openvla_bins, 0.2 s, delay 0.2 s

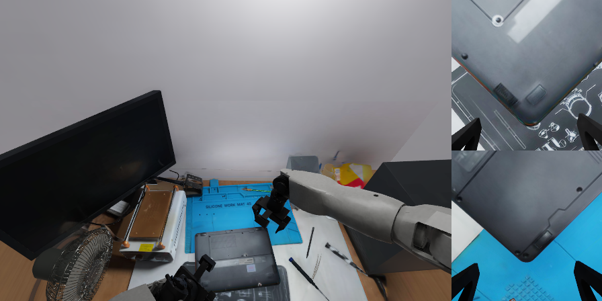R 158 280 858, -20 83 53, -77 -47 44, 89. L -89 442 717, 21 44 87, 79 45 -42, 89. Base. Camera 875, 2 -70 -71

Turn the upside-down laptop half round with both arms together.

128 129 128 127 128 128 255 128 127 128 128 128 128 255 128 128 128
